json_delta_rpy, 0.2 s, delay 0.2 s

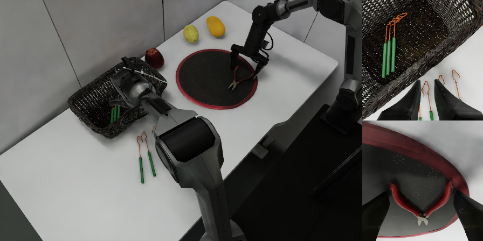R 352 -258 21, -7 34 -94, -98 -17 1, 87. L 439 170 127, 26 -24 -93, -62 -78 3, 17. Camera -14 451 839, 38 -39 -84, -71 -71 1

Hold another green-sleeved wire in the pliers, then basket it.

{"right": {"grip": 0.88}, "left": {"position": {"x": -25.8, "y": -6.2, "z": -9.0}, "rotation": {"roll": 0.4, "pitch": 0.5, "yaw": 2.2}, "grip": 0.16}}
